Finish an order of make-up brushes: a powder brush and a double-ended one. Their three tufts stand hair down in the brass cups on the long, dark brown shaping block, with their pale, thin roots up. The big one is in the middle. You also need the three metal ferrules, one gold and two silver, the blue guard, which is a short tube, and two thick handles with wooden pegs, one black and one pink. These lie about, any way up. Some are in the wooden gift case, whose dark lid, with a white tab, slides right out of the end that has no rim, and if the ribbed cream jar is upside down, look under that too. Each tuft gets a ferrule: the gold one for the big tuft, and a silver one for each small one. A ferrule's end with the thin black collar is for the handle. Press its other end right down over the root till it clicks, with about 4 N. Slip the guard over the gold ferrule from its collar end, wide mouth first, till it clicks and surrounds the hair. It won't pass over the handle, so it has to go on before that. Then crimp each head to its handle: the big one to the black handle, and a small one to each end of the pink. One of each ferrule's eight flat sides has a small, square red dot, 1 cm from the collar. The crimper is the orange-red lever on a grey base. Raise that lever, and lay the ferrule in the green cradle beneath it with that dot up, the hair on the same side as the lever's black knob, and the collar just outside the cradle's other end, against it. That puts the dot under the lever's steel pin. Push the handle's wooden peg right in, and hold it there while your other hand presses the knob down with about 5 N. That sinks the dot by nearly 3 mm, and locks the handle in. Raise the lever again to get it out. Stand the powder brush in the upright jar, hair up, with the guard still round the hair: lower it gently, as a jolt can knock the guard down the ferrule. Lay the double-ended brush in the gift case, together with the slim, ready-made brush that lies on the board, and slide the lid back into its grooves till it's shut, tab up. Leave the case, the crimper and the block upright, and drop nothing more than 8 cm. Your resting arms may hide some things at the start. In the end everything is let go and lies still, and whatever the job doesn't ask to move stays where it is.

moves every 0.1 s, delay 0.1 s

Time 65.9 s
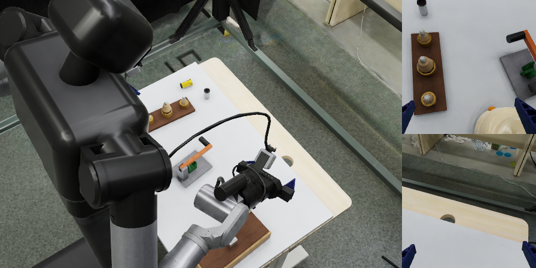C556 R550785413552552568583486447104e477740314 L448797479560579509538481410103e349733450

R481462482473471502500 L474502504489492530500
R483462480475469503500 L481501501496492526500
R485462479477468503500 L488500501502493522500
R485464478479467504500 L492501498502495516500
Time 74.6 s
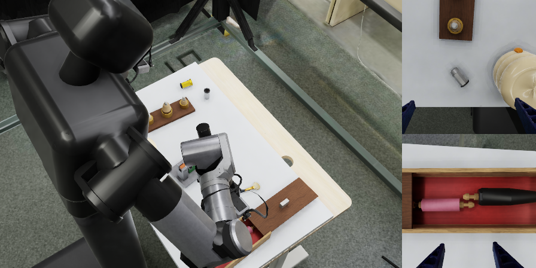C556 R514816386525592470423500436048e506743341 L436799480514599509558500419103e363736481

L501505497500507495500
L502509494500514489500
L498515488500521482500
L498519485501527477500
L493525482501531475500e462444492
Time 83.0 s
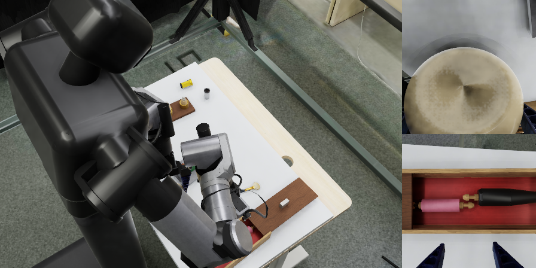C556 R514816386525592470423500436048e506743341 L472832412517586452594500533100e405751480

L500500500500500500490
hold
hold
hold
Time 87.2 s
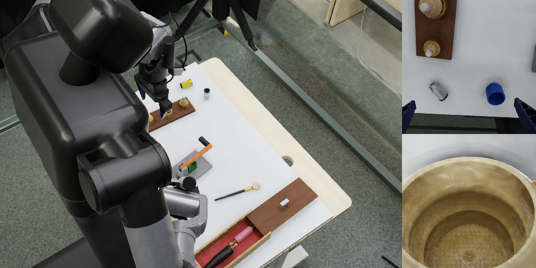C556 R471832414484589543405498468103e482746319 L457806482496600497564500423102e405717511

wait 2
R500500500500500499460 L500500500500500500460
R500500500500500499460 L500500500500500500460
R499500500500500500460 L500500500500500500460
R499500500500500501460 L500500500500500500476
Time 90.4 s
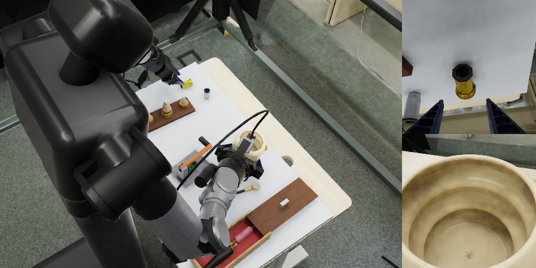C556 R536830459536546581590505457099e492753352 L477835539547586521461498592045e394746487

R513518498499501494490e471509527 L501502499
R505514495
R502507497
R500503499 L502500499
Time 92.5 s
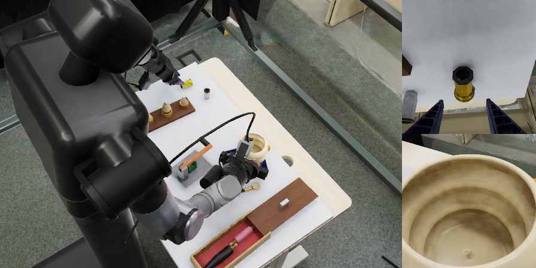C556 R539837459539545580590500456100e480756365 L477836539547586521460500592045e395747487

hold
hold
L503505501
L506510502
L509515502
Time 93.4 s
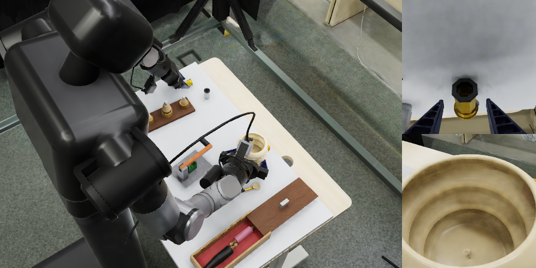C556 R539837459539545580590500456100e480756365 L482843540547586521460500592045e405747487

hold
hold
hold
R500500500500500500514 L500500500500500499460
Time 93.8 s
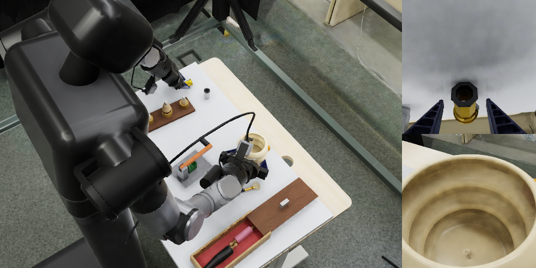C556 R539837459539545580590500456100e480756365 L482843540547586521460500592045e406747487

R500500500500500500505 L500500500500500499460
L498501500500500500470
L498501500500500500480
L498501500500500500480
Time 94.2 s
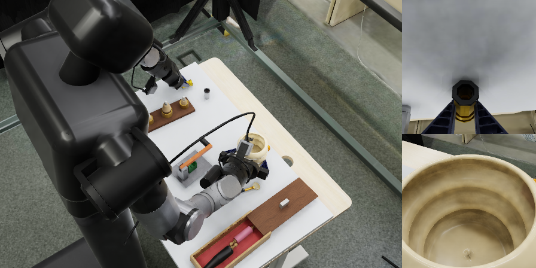C556 R539837458539545580590500456103e480756365 L483843540548585521460500592020e405747487

L498501500500500501480
R498498496 L497490500503502498490
R496496492 L497479499507504495490
R492493487 L495475496519513492490
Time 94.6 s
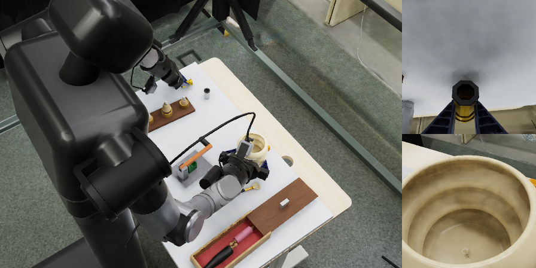C556 R539837457540545580590500456103e480756361 L482839540551582523463497593020e400746487

R490490484 L496474490529523489490
R489490483 L491481483531529494490
R487490483 L488485483532530500490
R487490482501501503500 L490487480533531503490e488473525
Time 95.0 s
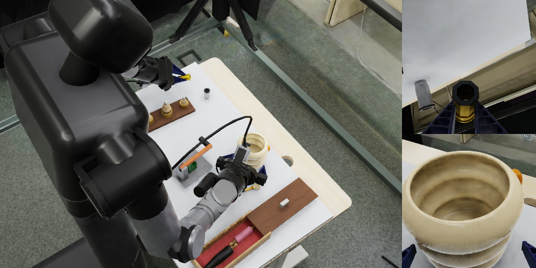C556 R536833449540545580590499456103e481756349 L480829536571562533497456590020e386742490

R487491482502502505500 L493488479533532504490
R484493482503505510500 L493488481533530505490
R483495480503509517500 L492488483534529505490
R480495477504512522500 L491489483533528504490
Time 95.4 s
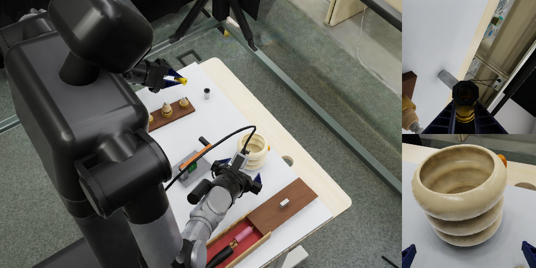C556 R531830440540549578584515447103e483753336 L478823528582551526534420549020e382735496

R478494476505514524500 L490490484534527505490
R475496469506520531500 L491490484535526504490
R475495464506525536500 L492489485535526503490
R477496464506528536500 L491490485536526502490
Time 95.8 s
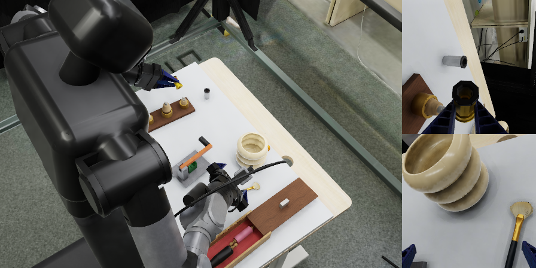C556 R522829427538560570549552430103e483748324 L474819520589544516546413485020e378733496

R479495466507530535500e476491474 L491490485536526501490
R483496466507532533500e469493477 L491491485536525501490
R486497466506534532500 L491491486536525500490e490497496
R486498468506535531500 L492493485535526499490
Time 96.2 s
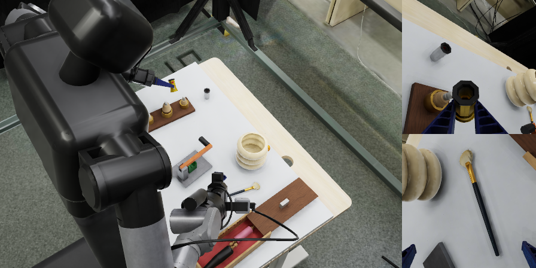C556 R514828413536572559482568429103e474744314 L471815513592539502527439426020e375731496

R488498468506536530500 L492494486535526498490
R490499468505538529500 L492497486534528498490
R492499468504539527500 L491499487532530498490
R494500468505540525500e451500506 L493502490524528500490
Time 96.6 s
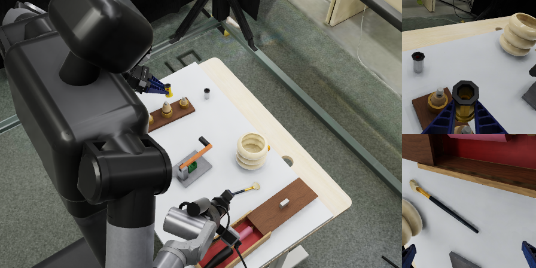C556 R509828399532583546423551462103e459742312 L468814506590538481486484402020e375729497

R496501467504541524500e451501512 L495506493517525503490
R498502466503543522500 L497505497511519503490
R500501467503543520500 L499503500506513502490
R503503465502544518500 L499503501503506502490
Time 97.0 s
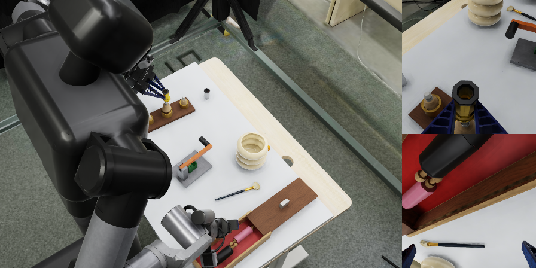C556 R507829386527591533404521521103e443743318 L466816503581546463459499409020e381727501

R507503464501544517500
R508504468501538513500e492504513
R510504472500532509500e501503505
R508503480500521506500
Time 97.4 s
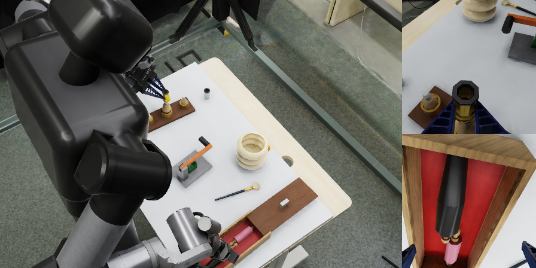C556 R510831372523595519429503570103e435744325 L466816503580547463458500409020e383727502

R506502488500514504500
R502502494500507502500
Re504499493
Re505498492
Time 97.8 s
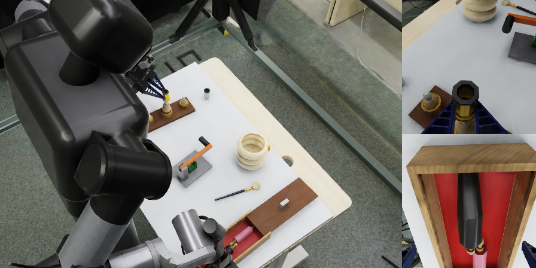C556 R512831369522596517438500579103e436745326 L466816503580547463458500409020e383727502

hold
hold
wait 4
L499502500498499501490
L498504501496498502490
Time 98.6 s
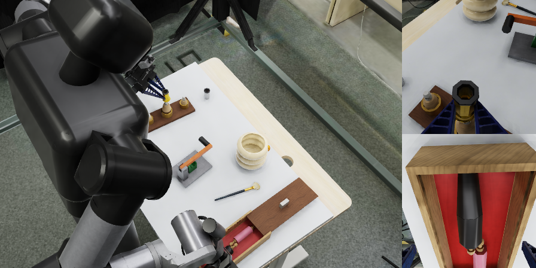C556 R511832369522596517438500579103e437745325 L466816504580547463458499409020e383727502

L498505500495498502490
L500503499497499501490
L501504500
L501505500
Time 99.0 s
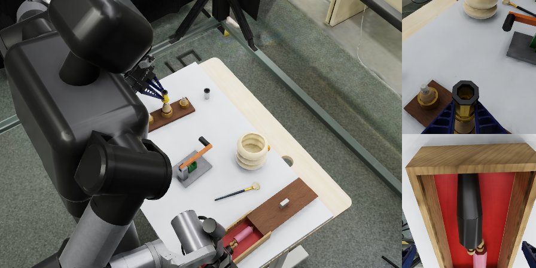C556 R511832369522596517438500579103e437745325 L465818504580547462460494409020e384728502

L500506499499500501490
L500504499
L501503499
L501505499
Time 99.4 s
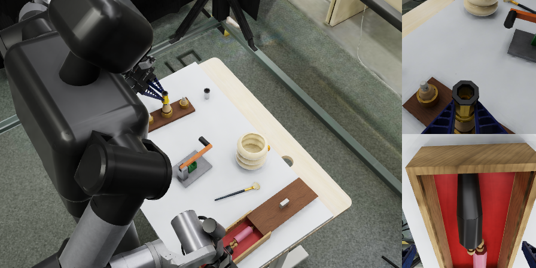C556 R511832369522596517438500579103e437745325 L465820504579548462460493409020e386730501

L501506499
L501503499
L500503499
L500505499
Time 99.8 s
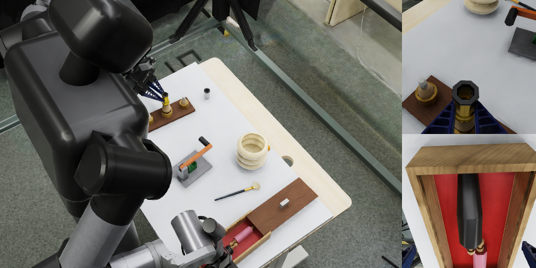C556 R511832369522596517438500579103e437745325 L465821504579548462460493409020e387731501

L501506499
L500505499
L499505499
L500505499
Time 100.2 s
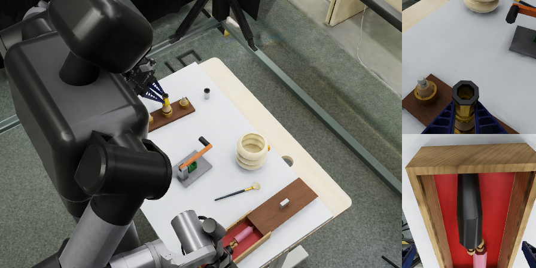C556 R511832369522596517438500579103e437745325 L465823504579548462460493409020e388733500

L501505499
L500504499
L499503500
L499503500
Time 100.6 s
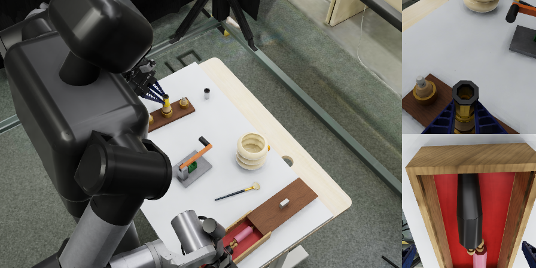C556 R511832369522596517438500579103e437745325 L466824504579547461460493409020e390734499

L499503499
L499503499
L499503500
L499503500
L499503500
L499503500500500500520
L498503500500500500520
L499502499500500500516
L500500498
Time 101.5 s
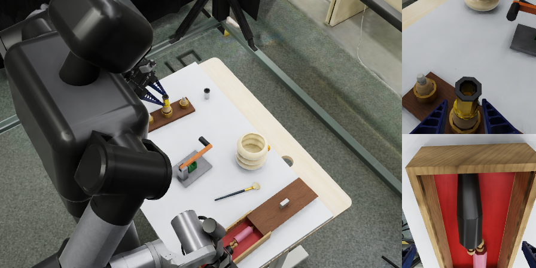C556 R511832369522596517438500579103e437745325 L465824504579547462460493409039e390735499

hold
hold
hold
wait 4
R500500500500500500460 L493496503500500500523
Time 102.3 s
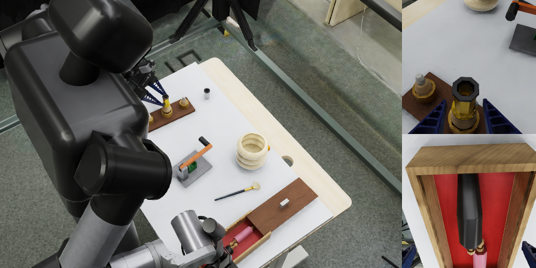C556 R511832369522596517438500579103e437744324 L465824504579547461460493409039e388733499

R500500500500500500460 L485491507500500500523
R500500500500500500460e511496485 L483480510504495502512
R500500500500500500478e514494481 L491482505504495502500
R500500500500498500491 L493474498503495502500
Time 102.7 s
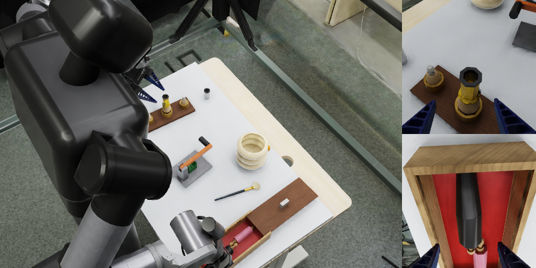C556 R511832368522596517439500579050e439744322 L460819507580550467464495407061e380725502

L496468497505489507500
L497474493504492507500
Re509497491 L501469482503491509500
Re511496489 L498472477502486520500
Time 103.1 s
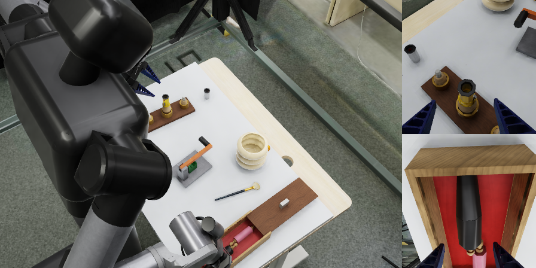C556 R511832369522596518438500579049e441743319 L458808507577561484480500402061e371709505

L499479472498491516500
L500482466497491518500
L496490480499492515500
L499491464497492520500
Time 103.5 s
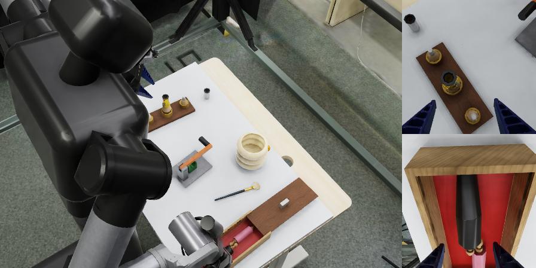C556 R511832369522596518438500578049e443742316 L457801496561579493495495400061e375697510

Re506498494 L491501454495483534500
Re507498494 L496503437494483537500
L493510435495481541500e580572502
L492520434496479543500e595580486
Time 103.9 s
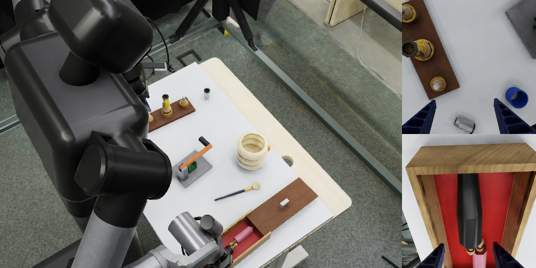C556 R511832369522596517438500578049e444741315 L453805478521598498524492403061e393708510

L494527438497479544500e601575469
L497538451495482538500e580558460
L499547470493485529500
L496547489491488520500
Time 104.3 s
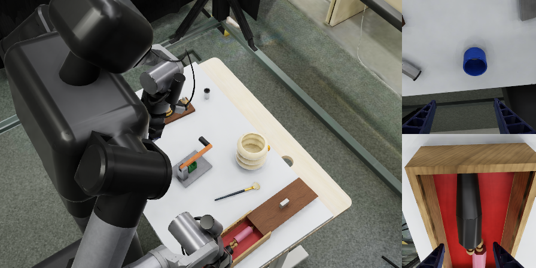C556 R511832369522596517438500578049e444741315 L450820456468594487549505413061e421731499

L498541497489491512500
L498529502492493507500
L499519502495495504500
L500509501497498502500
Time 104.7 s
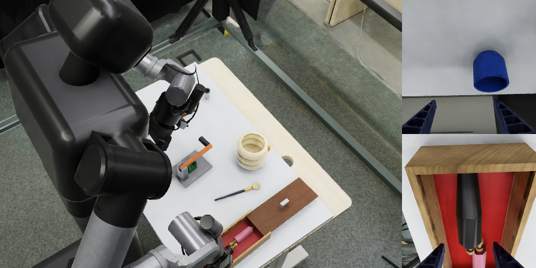C556 R511832369522596517438500578049e444741315 L449833455459587472555500417061e427738491

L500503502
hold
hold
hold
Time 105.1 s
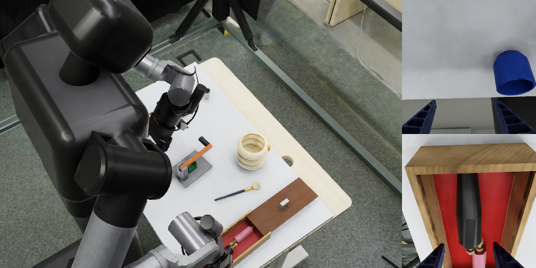C556 R511832369522596517438500578049e444741315 L449834455458586472556500417061e427739490

hold
L505494497501493499500
L509489494501486499500
L513492492501478499500
L517495490500473499500
L515501490499475500500
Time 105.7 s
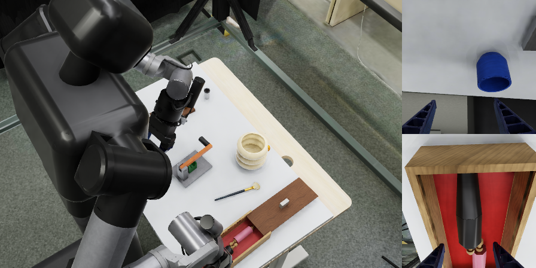C556 R511832369522596517438500578049e444741315 L455830451470587462578500438061e423739492

L513507492499479500500
L508509495500485501500
L505508496500490501500
L503504498499495500500
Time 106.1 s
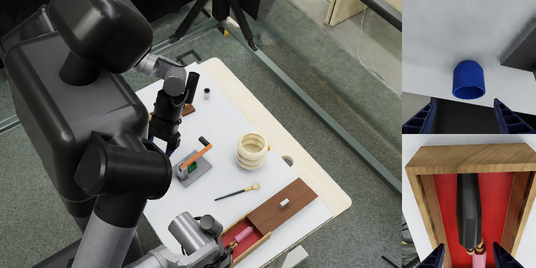C556 R511832369522596517438500578049e444741315 L459833448479587455591500458061e420740492

L499502500
hold
hold
hold
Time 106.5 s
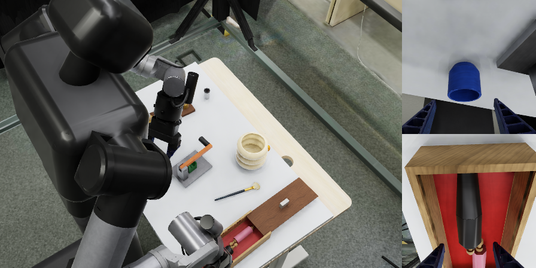C556 R511832369522596517438500578049e444741315 L459833448480587454591499459061e419741491

hold
L498506498
L497511495
L495515491
L495518490
L495514492
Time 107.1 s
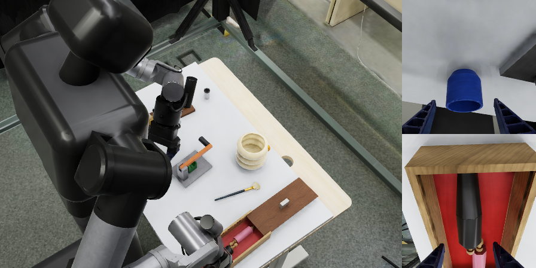C556 R511832369522596517438500578049e444741315 L458839446480587454591499459061e420743489

L496509494
L498505498
L499502498
hold
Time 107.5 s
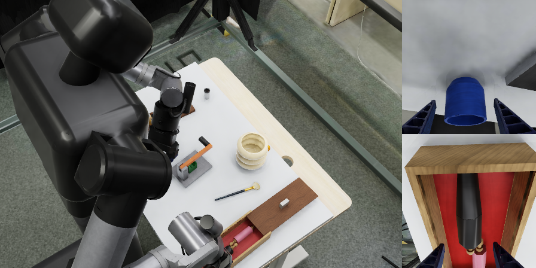C556 R511832369522596517438500578049e444741315 L457841444480587454591500459061e420744487

hold
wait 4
L500500500501500500460
L500500500501500500460
L500500500500500500460
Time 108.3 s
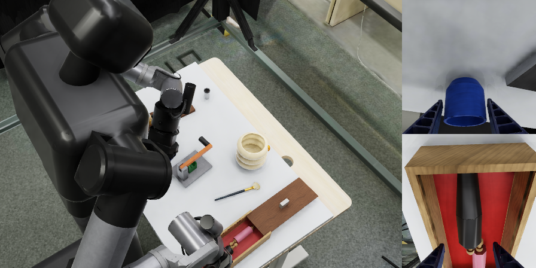C556 R511832369522596517438500578049e444741315 L457841444480587455591500459038e420744487

L500500501500500500463
L500500501500500500463
L500500501500500500463
L499490503500502496490
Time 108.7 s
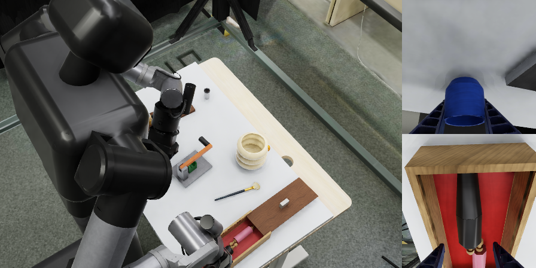C556 R511832369522596517438500578049e444741315 L457841444480587455591500459038e418743489

L498481504500504492490
L494483510502510478490
L491489513503516465490
L484492513506519462490
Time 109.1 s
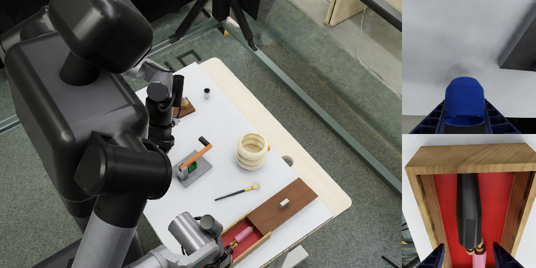C556 R511832369522596517438500578049e444741315 L456836449502591459580474446038e403739495

L486493512509519462490
L485495512513519464490
L483498513516518465490e442483488
L483500512520517466490e444491475
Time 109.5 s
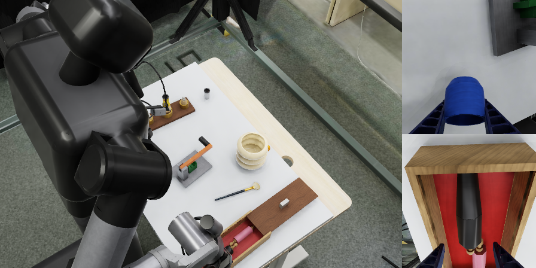C556 R511832369522596517438500578049e444741315 L452834455543584469536452420038e377732495

L482502516523514468490
L481505515525513470490
L482508518528511471490
L482514518527506476490
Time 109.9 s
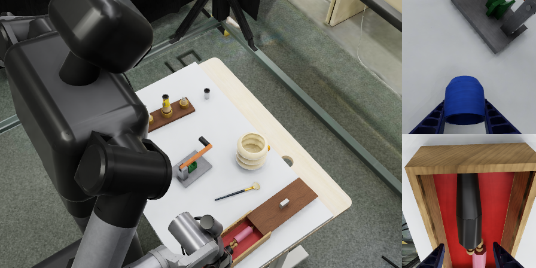C556 R511832369522596517438500578049e444741315 L448834461577562483497478402038e360733480

L482519518525503481490
L488516511513501490490
L493513507503499499490
L501505504
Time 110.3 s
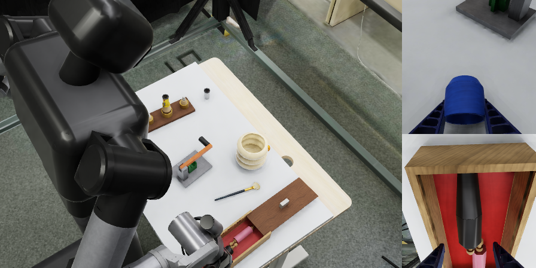C556 R511832369522596517438500578049e444741315 L443840466586550493492500400038e358740464

L501503501
L500502502
L501500502
hold
